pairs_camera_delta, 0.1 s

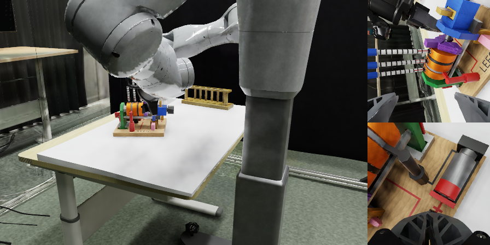R -139 -42 1181, -26 96 -2, -48 -11 87, 0. L -141 -82 977, -42 13 90, 23 97 -3, 59. Camera 389, 0 -95 -32

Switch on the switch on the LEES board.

R: position x=+0 y=+3 z=+1 rotation rx=+0.0 ry=+0.1 rz=+0.0 | L: position x=+0 y=+0 z=+0 grip=+1
